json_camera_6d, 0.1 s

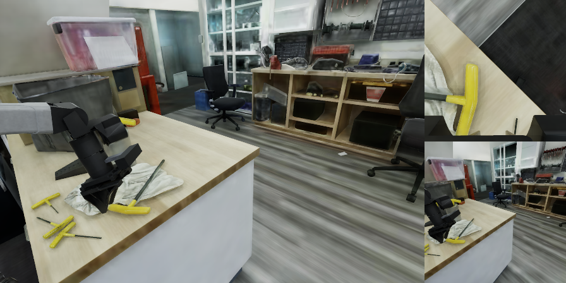R -288 171 552, 34 88 33, 0 35 -94, 35. Camera 442, -7 -90 -44
{"arm": {"position": [-0.288, 0.171, 0.552], "rotation": [0.941, -0.315, -0.121, -0.003, 0.350, -0.937], "gripper": 0.035}}

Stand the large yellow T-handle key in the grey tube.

{"arm": {"position": [-0.278, 0.164, 0.546], "rotation": [0.936, -0.320, -0.147, -0.020, 0.366, -0.930], "gripper": 0.036}}
